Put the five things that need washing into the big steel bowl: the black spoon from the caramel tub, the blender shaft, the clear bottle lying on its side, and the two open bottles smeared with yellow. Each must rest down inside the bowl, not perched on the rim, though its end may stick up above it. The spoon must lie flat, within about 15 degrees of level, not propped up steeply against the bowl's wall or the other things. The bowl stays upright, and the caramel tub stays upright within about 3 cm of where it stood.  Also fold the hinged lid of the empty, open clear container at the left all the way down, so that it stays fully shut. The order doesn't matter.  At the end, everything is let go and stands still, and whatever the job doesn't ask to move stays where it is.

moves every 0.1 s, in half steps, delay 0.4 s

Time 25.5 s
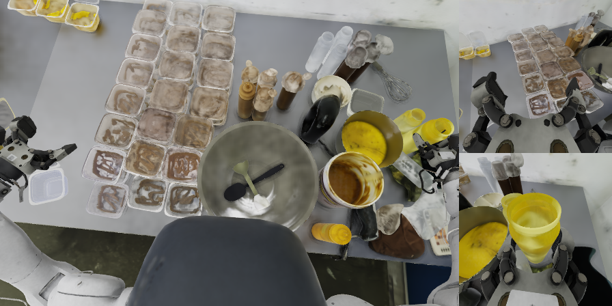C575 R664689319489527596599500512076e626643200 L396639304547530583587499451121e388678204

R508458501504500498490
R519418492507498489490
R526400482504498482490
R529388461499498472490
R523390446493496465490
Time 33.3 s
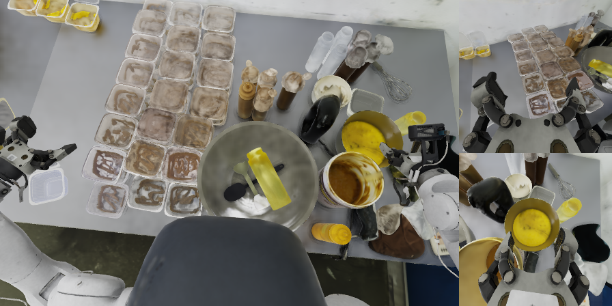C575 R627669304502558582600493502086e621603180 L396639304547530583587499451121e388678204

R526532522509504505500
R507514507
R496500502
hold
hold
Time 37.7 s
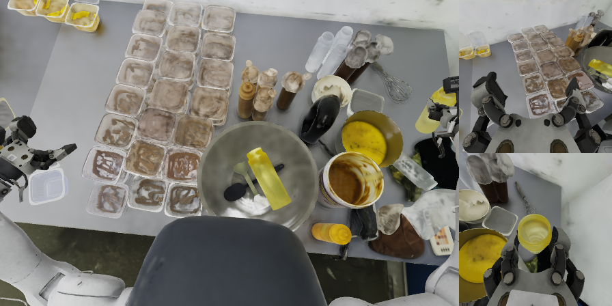C575 R656660333521556580594465501063e625641209 L396639304547530583587499451121e388678204

R362454484469494489490
R360468481469494491490
R368472464465498489490e479306512
R359476449461502488490e455290514
R348478440459504486490e430288522
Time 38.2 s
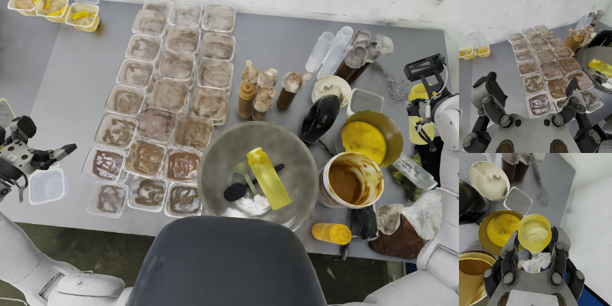C575 R628649328526577558588457518063e621636222 L396639304547530583587499451121e388678204

R349482431459506486490e406298527
R355484431462508483490e388320528
R370490442470506485490e386366530
R376502457477500488490
R378522461477500494490
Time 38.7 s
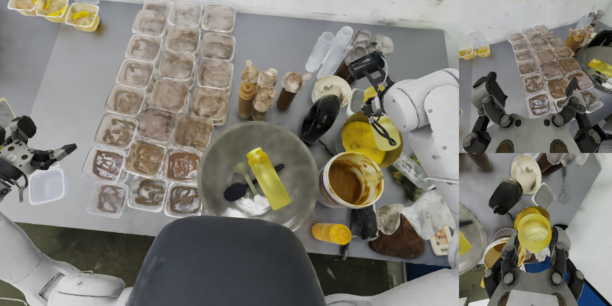C575 R596648323524589539587462533063e614608229 L396639304547530583587499451121e388678204

R378530461478500498490
R382538461480500500490
R382544461482500502490
R384556458482500504490
R384562458482500506490e425506537
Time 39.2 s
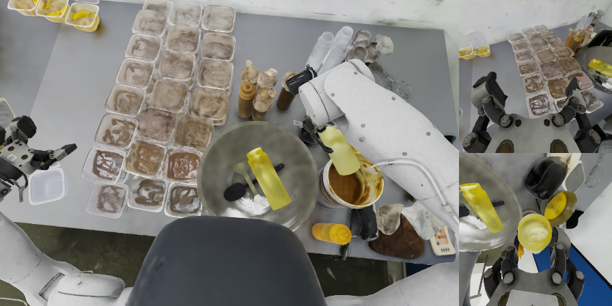C575 R563650309530594514586467539063e591583238 L396639304547530583587499451121e388678204

R388572460485500507490e427512535
R396574461489500507490
R398582459489500509490
R398586459489500511490
R402594461489500511490e445546537
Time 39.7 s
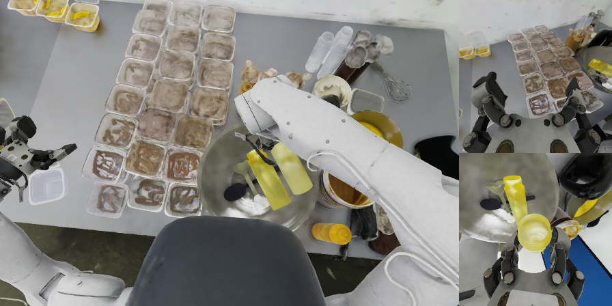C575 R533662299526597499588477542063e572582247 L396639304547530583587499451121e388678204

R406598460489500513490e447550535
R427604467493500509490
R443610473495500507490
R468590481494500505490
R491570489
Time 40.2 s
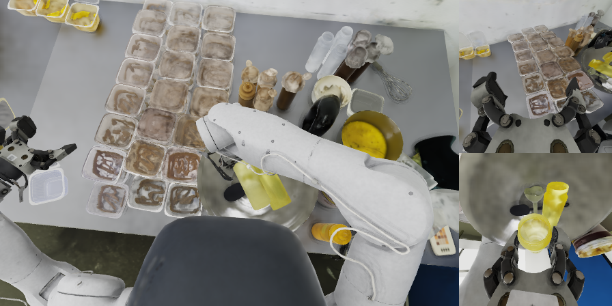C575 R508683290517598491590489543063e560591256 L396639304547530583587499451121e388678204

R500548498
R500538498
R500520498
R500508498
hold
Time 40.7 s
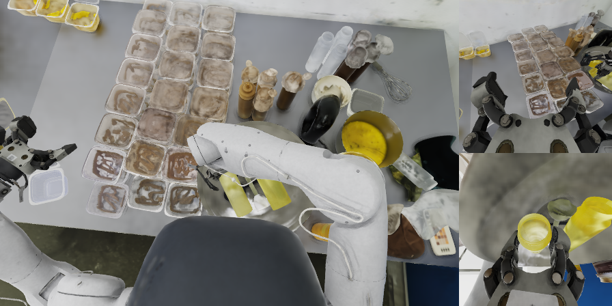C575 R499704286512599488590494543063e553604262 L396639304547530583587499451121e388678204

hold
R500500500500500500522
R500500500500500500522
R500498500500500500519
R500498500500500500505
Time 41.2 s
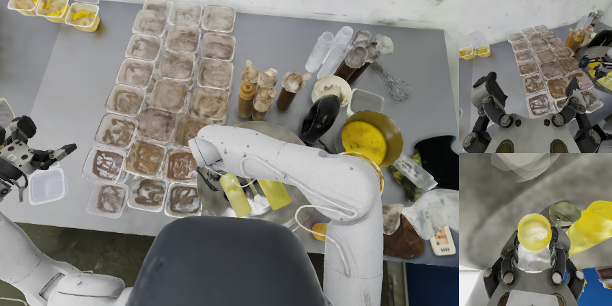C575 R499707285512598488590494543063e553606263 L396639304547530583587499451121e388678204

R502480498
R504460498
R521428492502498502500
R541406486504496502500
R573402483506496501500
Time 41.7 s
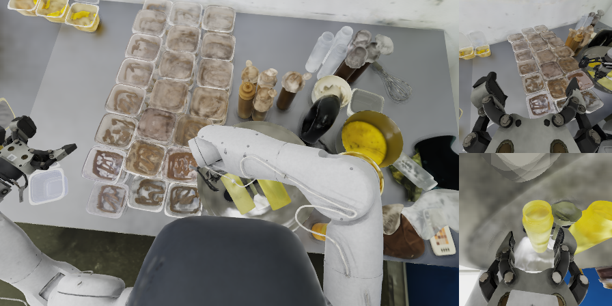C575 R499707285512598488590494543083e554605263 L396639304547530583587499451121e388678204

R595408483506496499500
R616424489506496499500
R626438499508496499500
R635452502506498499500
R633458504506498499500
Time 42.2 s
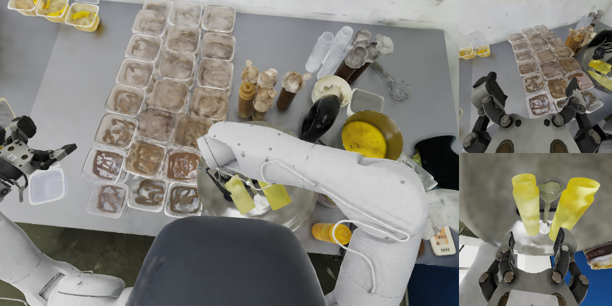C575 R509689282513599490589493546083e564593256 L396639304547530583587499451121e388678204

R635464506508500499500
R635468504508500499500
R635472504506500499500
R633474504506498501500
R635476504508498503500
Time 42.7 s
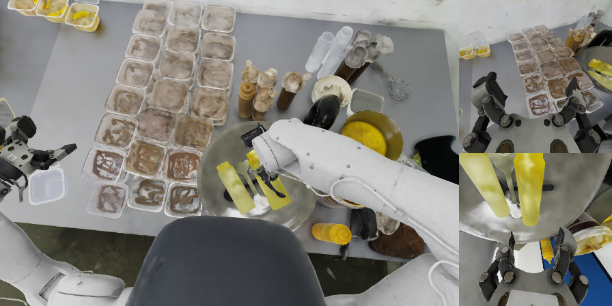C575 R541676282514599496586489549083e588583240 L396639304547530583587499451121e388678204

R635480502508500503500
R633484500508500503500e555528417
R633486502509500505500e545532424
R637488504508500503500
R637494504508500503500
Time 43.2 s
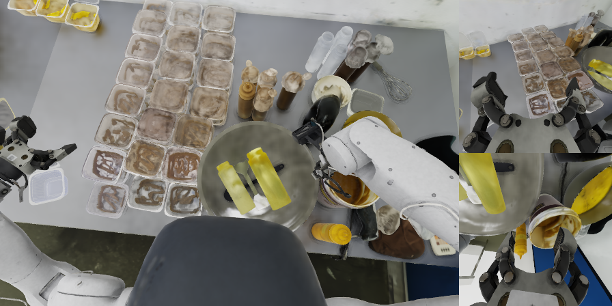C575 R575669284515599503584485552083e607586220 L396639304547530583587499451121e388678204

R633506504509498505500
R633512502511498507500
R631524500511498505500e523550462
R629534502511498505500e516542472
R626548499508496503500
